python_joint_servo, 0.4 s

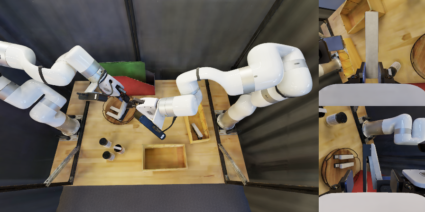R joints 139 11 -137 53 -55 11 -13, -42 54 367, 21 81 -55, 25 50 83, 62. L joints -30 -39 32 42 5 45 116, 25 101 347, -23 -49 -84, 35 76 -54, 21. Camera -328 -60 1002, 43 -1 -90, -4 -100 0
right.servo_j([2.420, 0.197, -2.389, 0.927, -0.968, 0.188, -0.230])
right.gripper.move(0.062)
left.servo_j([-0.517, -0.672, 0.567, 0.741, 0.086, 0.784, 2.030])
left.gripper.move(0.021)

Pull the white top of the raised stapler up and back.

right.servo_j([2.380, 0.210, -2.416, 0.861, -0.833, 0.164, 0.039])
right.gripper.move(0.063)
left.servo_j([-0.567, -0.645, 0.596, 0.806, 0.166, 0.913, 2.238])
left.gripper.move(0.000)
